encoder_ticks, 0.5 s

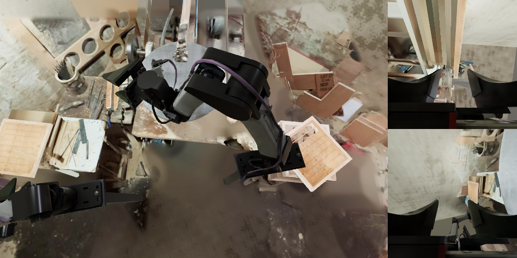R joints 53 124 52 59 9 96, 318 129 75, 70 68 -23, -21 -11 -97, 81. L joints 99 193 120 -63 80 46, 118 628 -224, 99 2 -12, 12 1 99, 72. Camera -64 -56 702, 29 -6 -96, -18 -98 0
2656,3456,2639,2716,2152,3142,81,3169,4239,3409,1332,2957,2569,72

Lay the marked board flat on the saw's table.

2657,3456,2639,2734,2158,3142,80,3115,4226,3390,1341,2958,2572,71
